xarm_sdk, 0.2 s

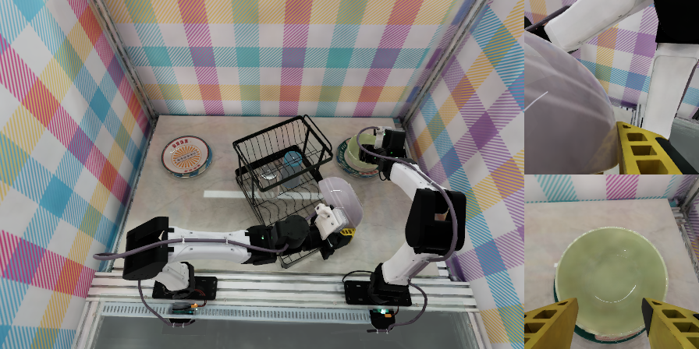R 476 -341 135, 74 -7 -67, -6 -100 3, 55. L 108 -164 293, 27 -96 -11, -94 -29 16, 9. Camera -148 49 962, 53 2 -85, 3 -100 -1
right.set_servo_cartesian([475.9, -341.1, 135.2, 177.3, -48.1, -1.4])
right.set_gripper_position(501)
left.set_servo_cartesian([108.0, -163.6, 292.7, 124.8, -78.7, -18.4])
left.set_gripper_position(78)

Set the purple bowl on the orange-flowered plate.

right.set_servo_cartesian([416.2, -298.1, 149.8, 174.1, -56.8, -2.0])
right.set_gripper_position(802)
left.set_servo_cartesian([130.2, -96.9, 356.1, 214.3, -78.8, -98.9])
left.set_gripper_position(0)
